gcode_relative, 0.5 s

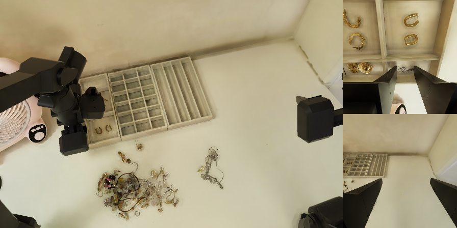R 191 -268 289, 76 15 -64, 20 -98 0, 86. L 291 233 19, -2 1 -100, -98 -18 2, 27. Camera -60 16 721, 48 -4 -88, -8 -100 0

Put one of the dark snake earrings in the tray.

T2 G91 G1 X-1.1 Y0.2 Z1.4 A0.0 B-0.5 C-0.3 S42.4
